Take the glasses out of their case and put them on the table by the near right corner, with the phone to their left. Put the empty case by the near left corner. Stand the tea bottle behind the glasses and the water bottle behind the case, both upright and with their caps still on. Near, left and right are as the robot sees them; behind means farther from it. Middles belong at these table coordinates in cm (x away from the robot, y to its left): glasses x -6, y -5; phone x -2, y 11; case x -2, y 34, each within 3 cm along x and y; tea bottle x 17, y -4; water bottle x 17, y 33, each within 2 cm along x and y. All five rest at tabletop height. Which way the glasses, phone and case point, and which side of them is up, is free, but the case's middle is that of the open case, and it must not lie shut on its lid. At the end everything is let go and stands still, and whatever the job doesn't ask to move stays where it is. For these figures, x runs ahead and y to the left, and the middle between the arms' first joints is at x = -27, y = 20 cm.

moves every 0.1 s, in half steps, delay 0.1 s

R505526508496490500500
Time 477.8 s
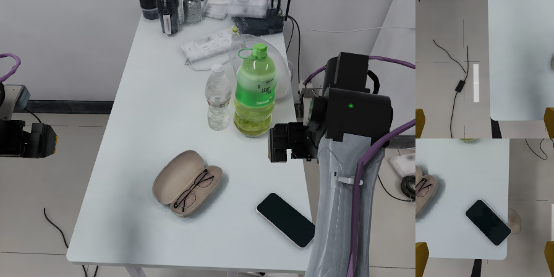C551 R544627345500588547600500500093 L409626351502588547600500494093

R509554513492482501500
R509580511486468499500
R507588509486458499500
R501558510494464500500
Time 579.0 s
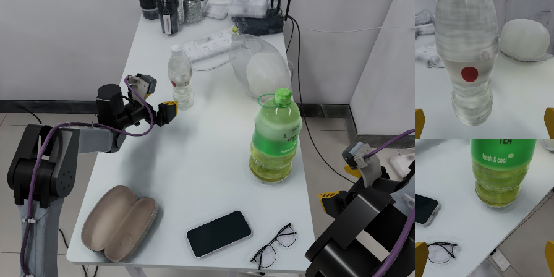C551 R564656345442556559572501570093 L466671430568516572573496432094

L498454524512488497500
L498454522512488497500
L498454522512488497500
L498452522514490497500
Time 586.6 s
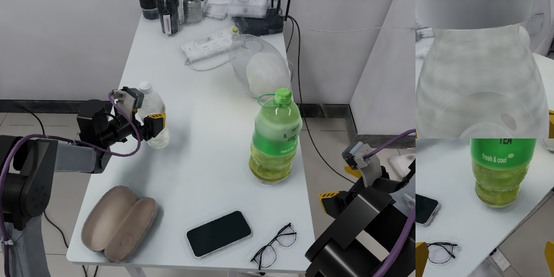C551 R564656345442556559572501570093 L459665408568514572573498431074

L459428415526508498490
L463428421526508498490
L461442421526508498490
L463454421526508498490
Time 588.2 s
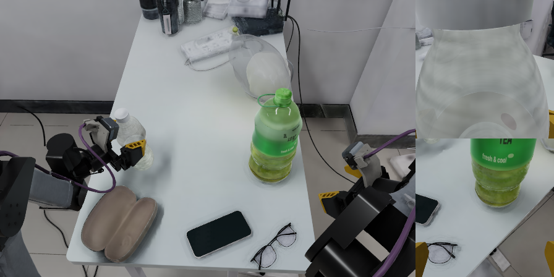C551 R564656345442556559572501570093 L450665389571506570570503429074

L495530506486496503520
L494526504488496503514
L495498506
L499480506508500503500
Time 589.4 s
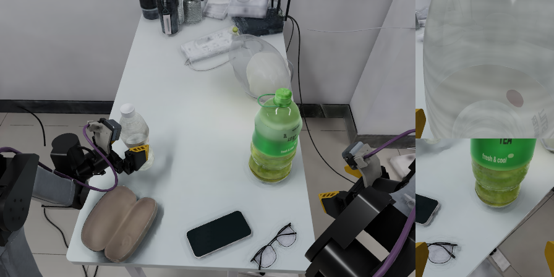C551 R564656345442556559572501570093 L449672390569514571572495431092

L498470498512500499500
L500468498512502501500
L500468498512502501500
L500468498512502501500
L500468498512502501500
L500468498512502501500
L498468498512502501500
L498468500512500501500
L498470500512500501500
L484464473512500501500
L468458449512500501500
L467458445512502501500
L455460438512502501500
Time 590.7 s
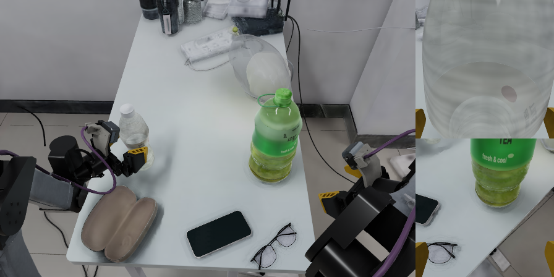C551 R564656345442556559572501570093 L447670386568514572573494432092

L448468432510504501500
L454478432506506501500
L454478430506506501500
L455482423504508502500
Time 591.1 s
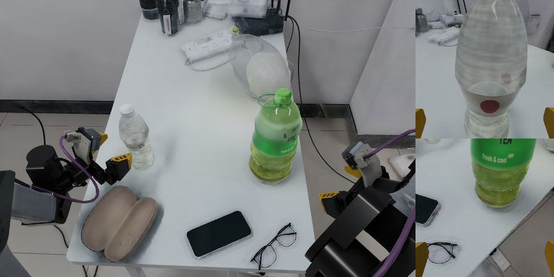C551 R564656345442556559572501570093 L438666379567511574574496433092

L462492427500508500500
L458490427498502504500
L454488428495496506500
L452490428493494507500
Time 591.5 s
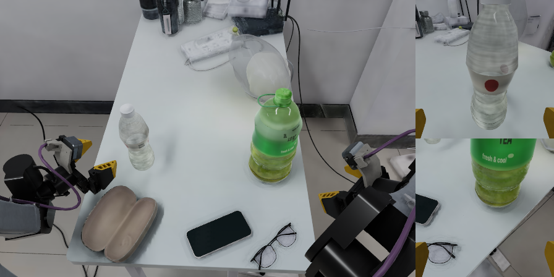C551 R564656345442556559572501570093 L429663371564512576577496436092

L445478438491484511500
L439476447487478513500
L444486451481476512500
L451500462479476508500
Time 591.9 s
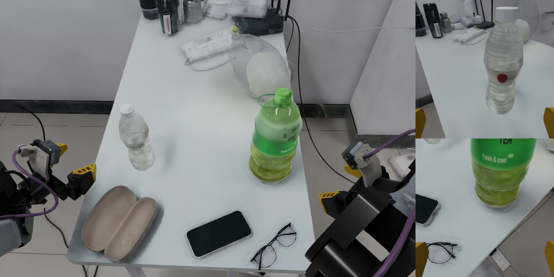C551 R564656345442556559572501570093 L420656364554516583584501445092

L459512471476478506500
L466516475480480504500
L470510478484482503500
L473502484488484505500
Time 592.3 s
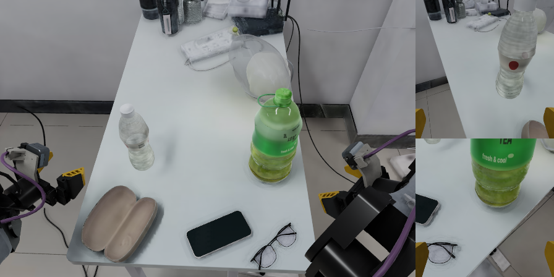C551 R564656345442556559572501570093 L415658361545526585589496454092

L475496486490486505500
L477492488495488506500
L477488490499490506500
L477484494501490508500
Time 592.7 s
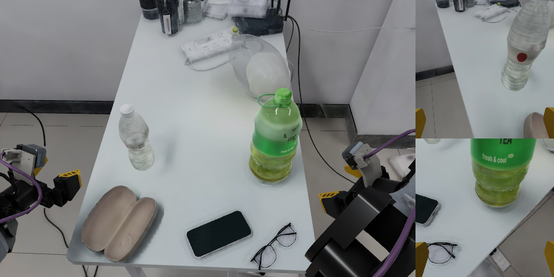C551 R564656345442556559572501570093 L412658360540531586591494460092

L482484496503492508500
L486482495505496508500
L490482495507498507500
L492482495506498505500
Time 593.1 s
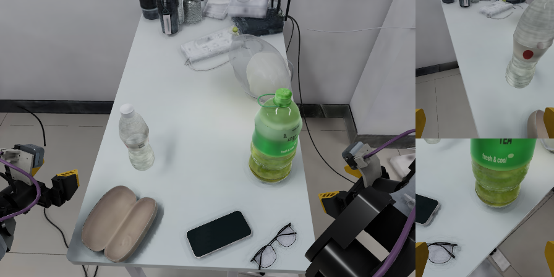C551 R564656345442556559572501570093 L411659360538533586592494462092

L494482495508498505500
L494480495508498505500
L494480495508498505500
L494482495506500505500
L494482495506500505500
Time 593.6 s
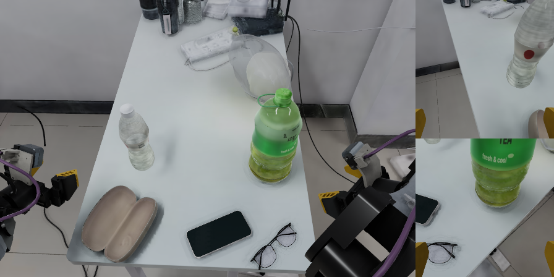C551 R564656345442556559572501570093 L411658360537533587592495462092

L494482495506500505500
L494482495506500505500
L494482497508500505500
L494482497508500505500
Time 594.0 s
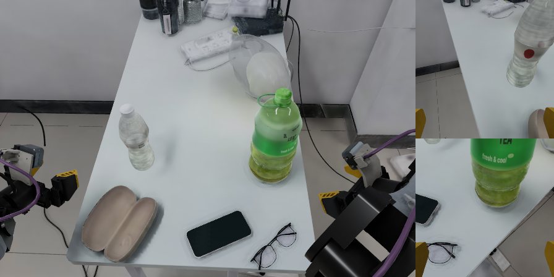C551 R564656345442556559572501570093 L411659360537534587592495462092

L494480497508500505500
L494480497508500505500
L494480497508500505500
L494480497508500505500
L494480497508500505500
L498482496506500503500
L500486498506502503500
L502492498
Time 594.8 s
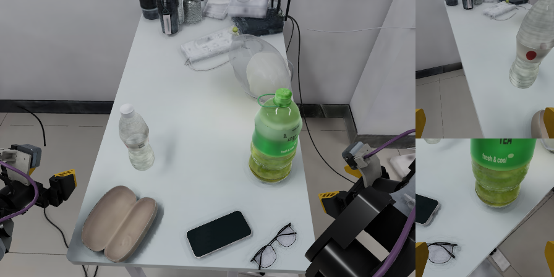C551 R564656345442556559572501570093 L410657359536532588593498463092

L502496498
L504496498
L504496498
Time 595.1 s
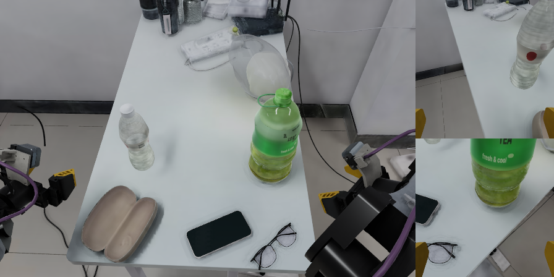C551 R564656345442556559572501570093 L409657359535532588593498463092

done
